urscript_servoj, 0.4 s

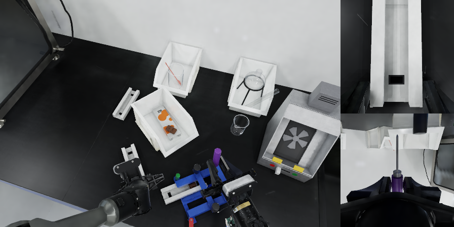R joints 18 109 -48 -26 -54 17, 434 -69 159, 77 64 -7, -64 77 0, 18. L joints -37 110 -61 37 43 -104, 346 153 19, 40 25 -88, 63 -77 7, 47. Camera 171 -8 790, 51 16 -84, 30 -95 1
servoj([0.3085, 1.9109, -0.8351, -0.4516, -0.9466, 0.2887]) # right
rq_move(209) # right
servoj([-0.6417, 1.9206, -1.0704, 0.6494, 0.7445, -1.8188]) # left
rq_move(132) # left

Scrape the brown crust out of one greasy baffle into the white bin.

rq_move(255) # right
servoj([-0.6457, 1.9352, -1.0599, 0.6886, 0.7775, -1.8168]) # left
rq_move(246) # left
